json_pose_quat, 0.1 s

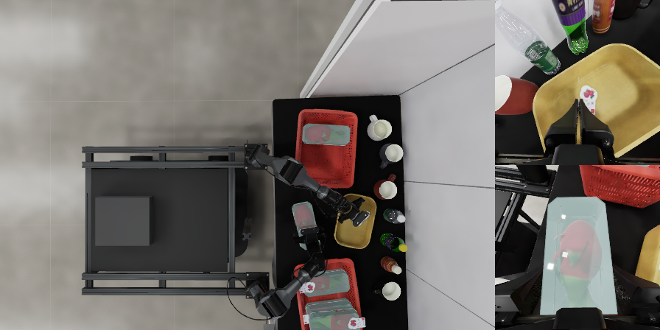R 214 -11 80, -12 56 -82, 98 19 -1, 85. L 443 40 75, 55 -32 -78, -68 -71 -19, 0. Camera -14 244 2011, -2 1 -100, 100 -1 -2
{"right": {"position": [0.214, -0.011, 0.080], "rotation": [0.234, -0.607, -0.736, -0.187], "gripper": 0.085}, "left": {"position": [0.443, 0.040, 0.075], "rotation": [0.038, 0.864, -0.376, 0.333], "gripper": 0.000}}

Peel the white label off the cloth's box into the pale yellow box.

{"right": {"position": [0.211, -0.012, 0.080], "rotation": [0.236, -0.607, -0.737, -0.182], "gripper": 0.075}, "left": {"position": [0.445, 0.038, 0.082], "rotation": [0.048, 0.865, -0.368, 0.338]}}
